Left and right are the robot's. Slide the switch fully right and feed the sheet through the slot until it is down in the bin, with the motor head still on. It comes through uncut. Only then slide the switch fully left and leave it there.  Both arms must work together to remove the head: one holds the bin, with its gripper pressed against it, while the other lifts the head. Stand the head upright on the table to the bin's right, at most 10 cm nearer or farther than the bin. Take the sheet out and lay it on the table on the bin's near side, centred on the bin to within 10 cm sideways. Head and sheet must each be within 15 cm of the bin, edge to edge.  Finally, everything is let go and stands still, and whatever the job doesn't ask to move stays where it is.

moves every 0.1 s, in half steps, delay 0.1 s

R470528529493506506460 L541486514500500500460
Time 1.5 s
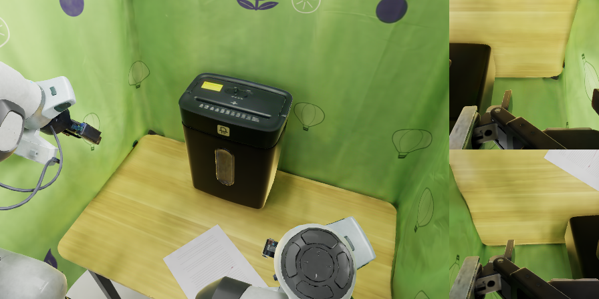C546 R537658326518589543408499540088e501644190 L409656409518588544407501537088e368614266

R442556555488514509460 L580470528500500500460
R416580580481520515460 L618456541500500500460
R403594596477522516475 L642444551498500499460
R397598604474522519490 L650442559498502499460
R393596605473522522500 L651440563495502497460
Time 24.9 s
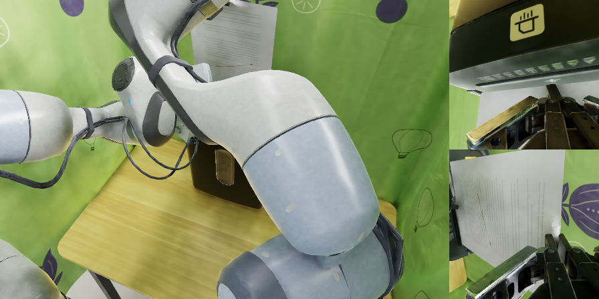C546 R500576432530564570526424559009e523594291 L502648437559561553433500575000e392589320

L497504495
L497504495
L497504495
L497502497
hold
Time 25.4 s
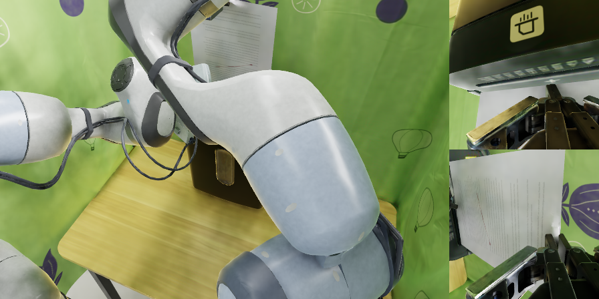C546 R500576432530565570526424559009e523594291 L501648437559561553433500574000e392589319

hold
hold
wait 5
R498510501500496500492
R497518503500492500492
R497530505500494500492
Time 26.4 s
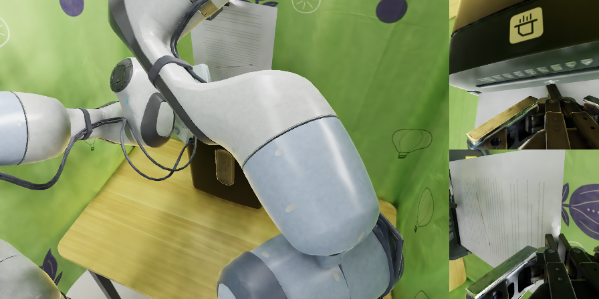C546 R500576432529564571524424560009e523594291 L501648437559561553433500574000e392589319

R502540501
R507534496
R508530492
R512526491
R512524491
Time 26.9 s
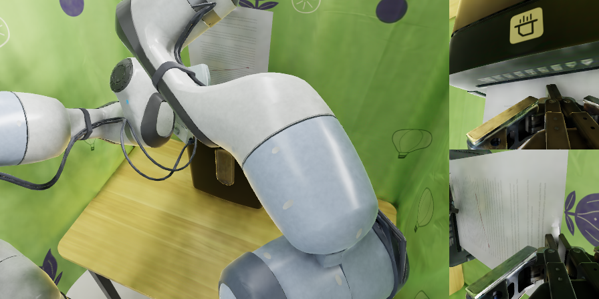C546 R499582435527565571522424561009e524594290 L501648437559561553433500574000e392589319

R513526493
R515526494
R515526496
R515520494
R514514492
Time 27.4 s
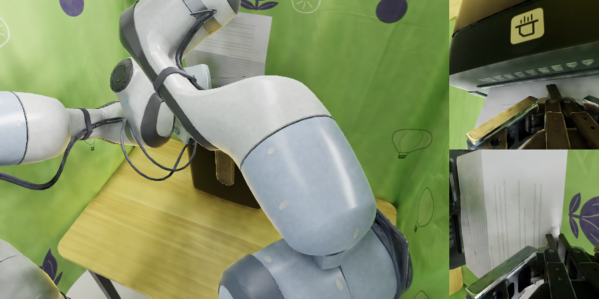C546 R499585436527565571521424561009e524593289 L501648436559561553433500575000e392589319

R513510488503504503492
R513506488503504503492
R515506486503504503492
R515506486503506503492
R513504486
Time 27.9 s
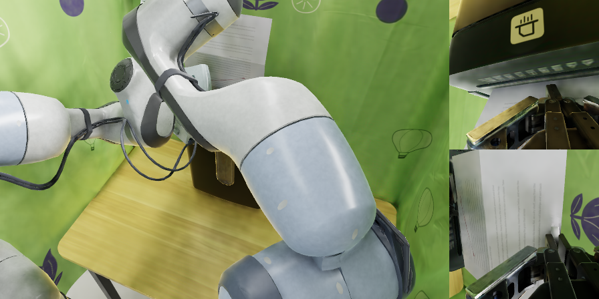C546 R500586436527565571522424561009e523593288 L501648436559561553433500575000e392589319

R508504490
R500504494
R498504499
R497502503
R499500504
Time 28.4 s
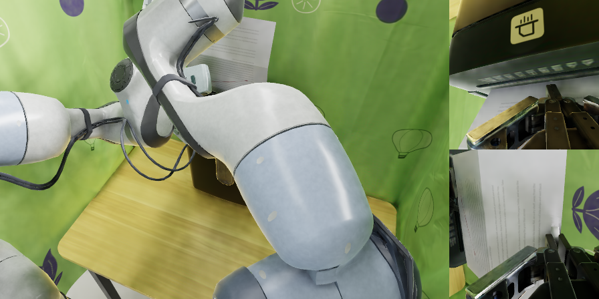C546 R501586434529564571523423560009e522592285 L501648436559561553433500575000e392589319

R499500504
R497498505
R497500503
R497500503
R497500503
R497500503
R497500503
R497500503
R497500503
R497500503
R497500503
R497500503
R497500503
R497500503
R496486499
R495474497
R494464493
R495460489
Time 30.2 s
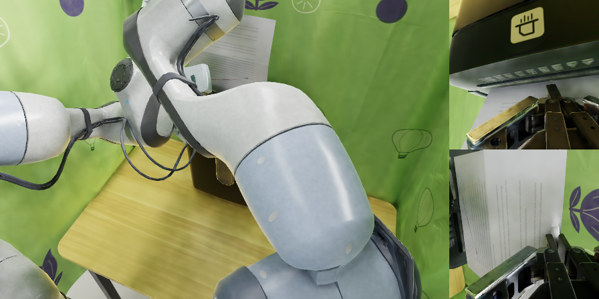C546 R501583434528564572525423559009e522592285 L501648436559561553433500575000e392589319

R495458489
R497458490497498495492
R501470496497498495492
R502482501497496495492
R505492505498498492492
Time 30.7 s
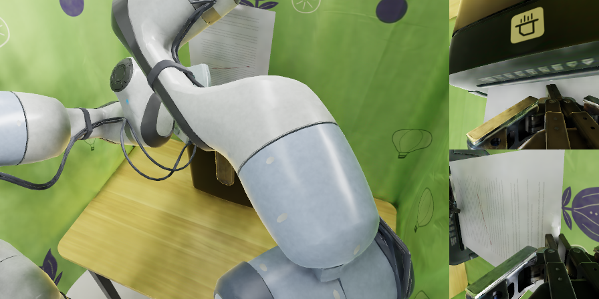C546 R499577431526565572527424559009e523593287 L501648436559561553433500575000e392589319

R507496504498498492492
R504498501498498492492
R504496499498498492492
R502496499498498492492
hold
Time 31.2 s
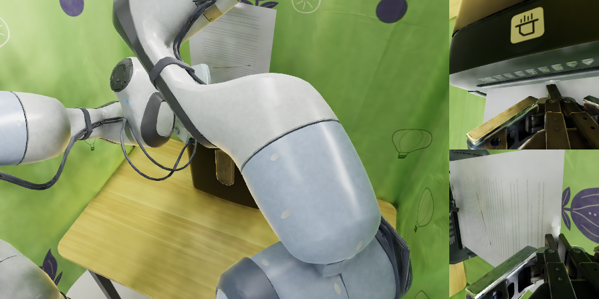C546 R500577432527565571524424560009e523593289 L501648436559561553433500575000e392589319

hold
hold
hold
hold
hold
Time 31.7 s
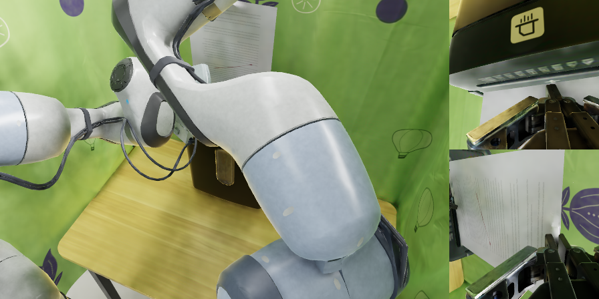C546 R500577432528565571523424560009e523594290 L501648436559561553433500575000e392589319

hold
R502502499500502500492
R505506503
R506508507500506500492
R505510509500506500492
R502510508
R498506507501504504492
R499502504503504505492
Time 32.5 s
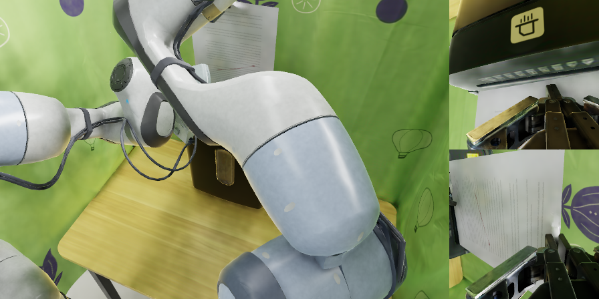C546 R501578433529565570522424561009e523594291 L501648436559561553433500575000e392589319

R500500500503504505492
R500500500503504505492
R500500500503504505492
hold
hold
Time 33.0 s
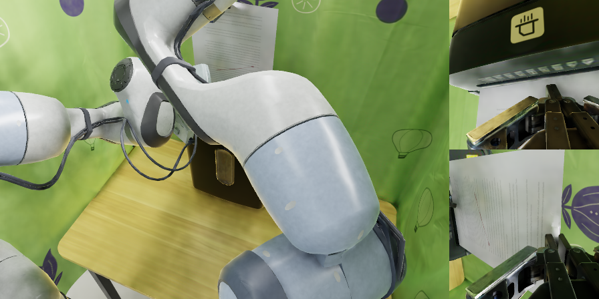C546 R501578433529565570524424560009e523594291 L501648436559561553433500575000e392589319

hold
hold
hold
R501504498
R503504497
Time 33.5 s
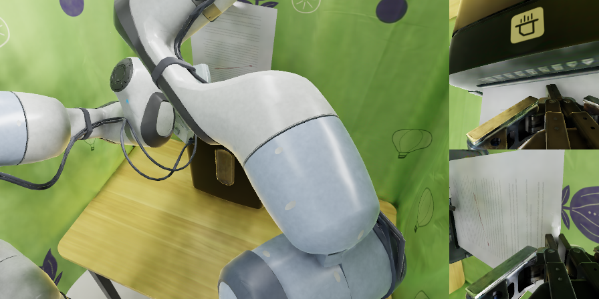C546 R500578434529564571525423559009e523594291 L501648436559561553433500575000e392589319

R503504497
R503502495
R503500495
R502498493
R500496494
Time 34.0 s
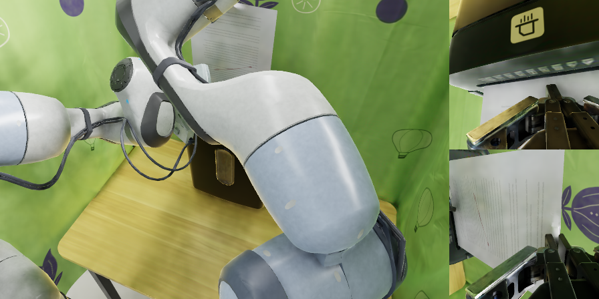C546 R501579434528565571525424560009e523594291 L501648436559561553433500575000e392589319

R500496494
R501498496
hold
hold
hold
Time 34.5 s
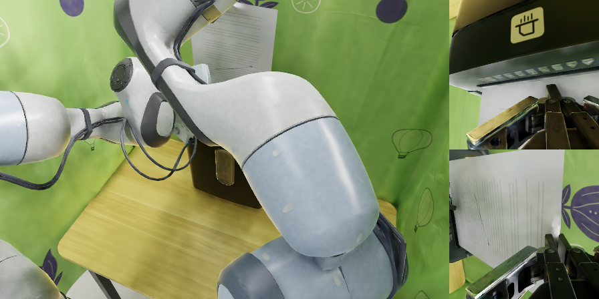C546 R501578433529564571525423559009e523594290 L501648436559561553433500575000e392589319

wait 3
R498506501
R498514501
R499520502
R501524502
R502518499
R502516499
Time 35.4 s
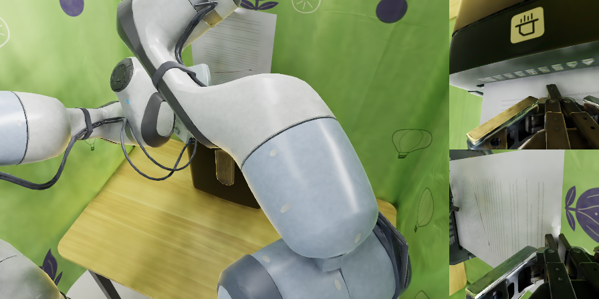C546 R501582434528565570525424560009e523593289 L501648437559561553433500575000e392589319

R502514499
R501514502
R501516504
R501514504
R499510502
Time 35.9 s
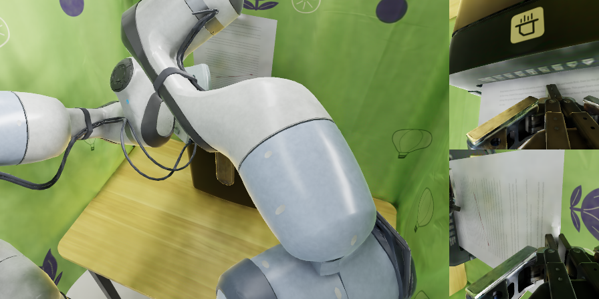C546 R501585435529565570524424560009e523593287 L501648437559561553433500575000e392589319

hold
R497498497
R497496497
R497496497
R498496499
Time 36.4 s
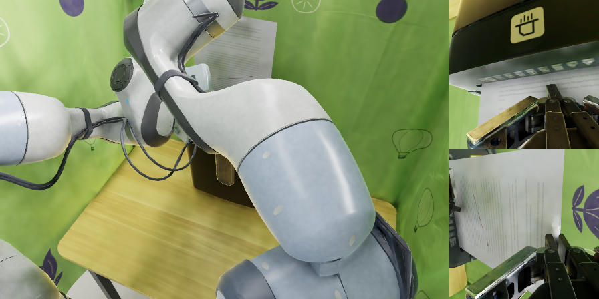C546 R501586435529565570525424560009e523593287 L501648437559561553433500575000e392589319

hold
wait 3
R499508502 L475496484
R499516502 L450494468
R501520502 L441492458
R502524499 L419490445499500502500
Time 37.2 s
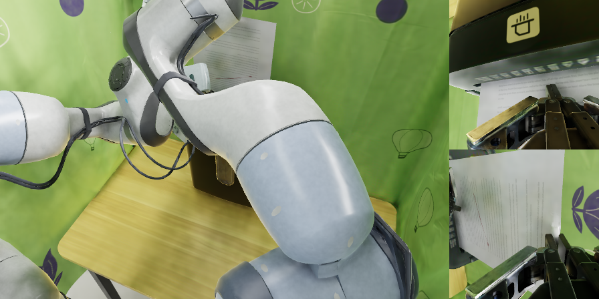C546 R501587435529565571525424560009e523592286 L499648437558561553433500574000e390589317

R501524498 L403488437
R501520496 L405490440497500503500
R501520496 L397490457493500506500
R501518496 L395492472492500508500
R501520496 L389492488490498511500
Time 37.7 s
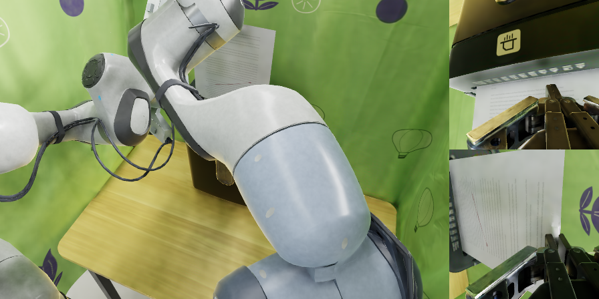C546 R501591435529565571525424560009e522592284 L485645432556565551432501574000e383590308

R499520498 L386492499491496513500
R499520498 L385494504491496515500
R499520496 L388492505491498515500
R497514497 L417492499495500512500
R499526496496500499492 L420488503495500512500
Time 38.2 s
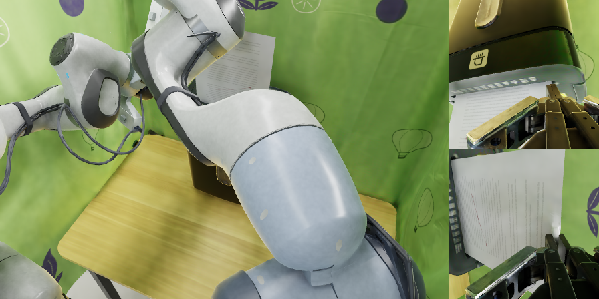C546 R502595436529565571525424560009e522592283 L466644436551572547430502571000e379591303

R497540497494500502492 L419486505495498512500
R498552499490500503492 L407484510493498512500
R498540499494500502492 L427486505494498510500
R496548499492500502492 L423484506495500512500
R494556500489500505492 L421484505493500512500
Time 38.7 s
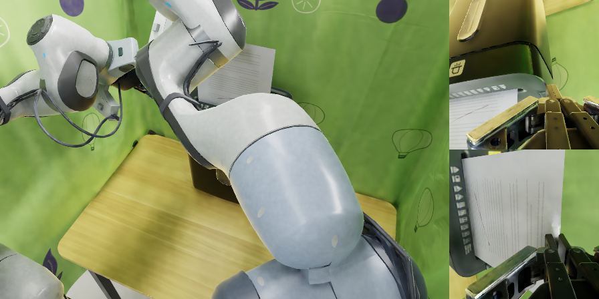C546 R502604436529568567526427563009e522591283 L453642439546577545428502570000e378592301

R494568500487498506492 L409484508491500515500
R492552502491498505492 L427486505495500512500
R493556504489498505492 L425486507495500512500
R489560505487496506492 L424488510493500512500
R487572507485496506492 L412486513491500513500
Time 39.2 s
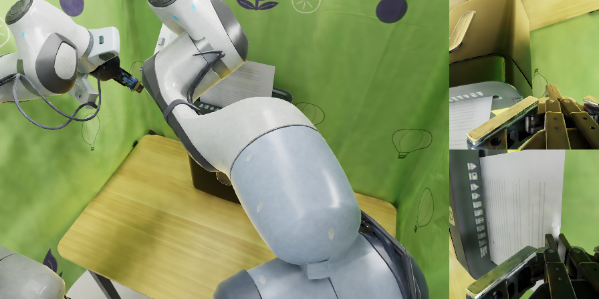C546 R503615435528573562529432567009e522591283 L439640442540582541427502568000e378592301

R486556510489496505492 L433488512495500512500
R487566514487496507492 L459492509498500509500
R487578514486496508492 L487500506500502506500
R488578516484496508492 L501506502
R486588516484494508492 L500506500
